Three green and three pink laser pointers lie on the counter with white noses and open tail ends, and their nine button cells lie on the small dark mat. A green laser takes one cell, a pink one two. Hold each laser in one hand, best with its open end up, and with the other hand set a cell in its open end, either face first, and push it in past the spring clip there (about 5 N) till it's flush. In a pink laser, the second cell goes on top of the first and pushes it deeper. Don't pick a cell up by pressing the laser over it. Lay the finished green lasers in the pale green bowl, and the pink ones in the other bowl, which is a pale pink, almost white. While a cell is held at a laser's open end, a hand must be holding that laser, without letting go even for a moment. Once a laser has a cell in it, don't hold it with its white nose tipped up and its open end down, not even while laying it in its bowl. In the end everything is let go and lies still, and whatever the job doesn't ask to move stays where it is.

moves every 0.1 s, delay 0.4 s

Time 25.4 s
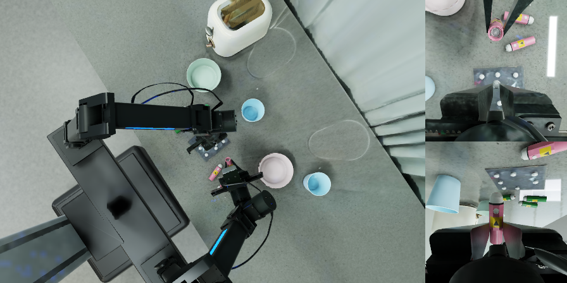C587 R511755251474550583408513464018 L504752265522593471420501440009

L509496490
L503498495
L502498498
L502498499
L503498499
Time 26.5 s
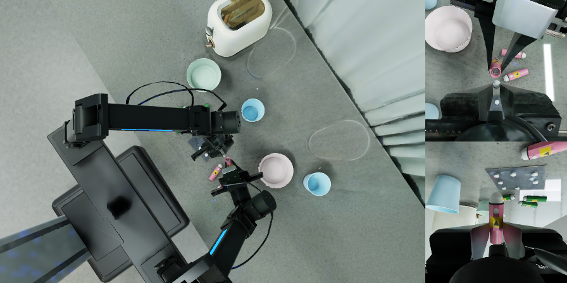C587 R511755251474550583408513464018 L509746258529587461420500440009

L504499495
L507498489
L505502491
L501507495
L500509500
L499510501
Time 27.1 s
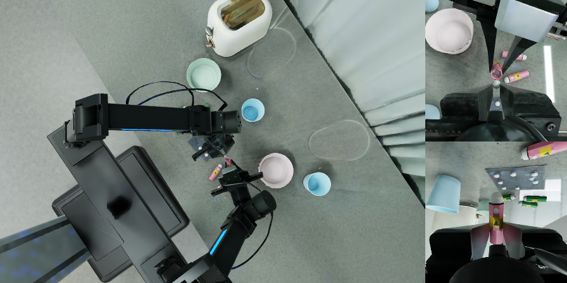C587 R511755251474550583408513464018 L511745256530587460420500440009

L499508500
L500506499
L501504498
L502503497
L502502496
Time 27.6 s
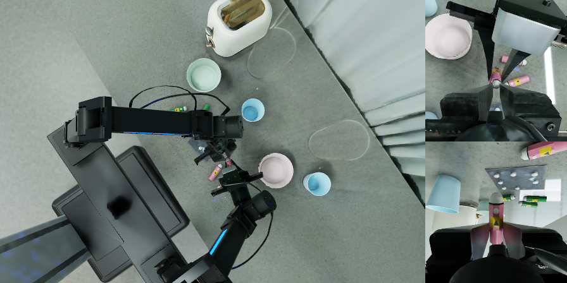C587 R511755251474550583408513464018 L511747254530586460420500440009

L501502496
L501502497
L500502497
L500502497
R498499501 L500502497
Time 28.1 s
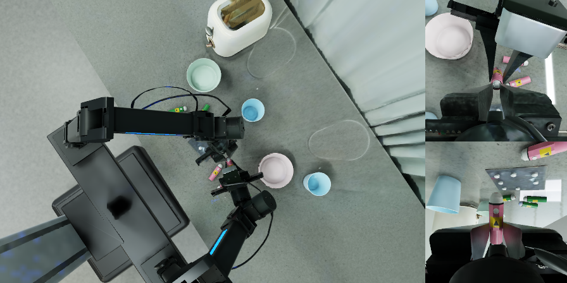C587 R511756251475551582408513464018 L512747254530587460420500440009

R498499501 L500502497
L500502497
R498499501 L500501497
R498499501 L500501498
R498498501 L499501498
R498498501 L499500498
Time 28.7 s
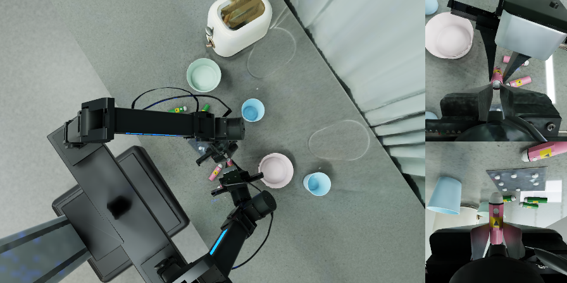C587 R511756251475551582408513464018 L512747254530587461420500439009

R498498501 L500500498
R498498501
R498498501
R498498501
R498498501
R499498501
R499498501
R498498501 L498501501
R498498501 L496501503
R499498501 L496501503
R500498501 L497500504
L498500504
L498500503
L498500504
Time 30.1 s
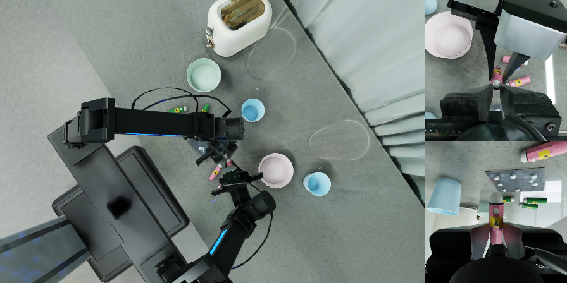C587 R511756251475551582408513464018 L512748254530587460420500440009

L498500503
L498501503
L498501503
L498501503
L498501503
L498498504501500500514
L498496505501500500506
L497495505498500498500
R503502500 L496495503494500497500
R503503499 L497495504489500493500
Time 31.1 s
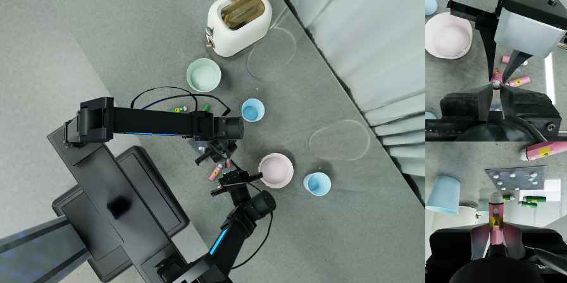C587 R511756251474550583408513463018 L512747254530587460420500440011

R503504499 L499496505487500491500
R503505498498502499490 L500496505488500491500
R503505498498502499490 L500496504489499491500
R503505498 L500497504494499495500
R502505497498502500490 L500497504497499498500
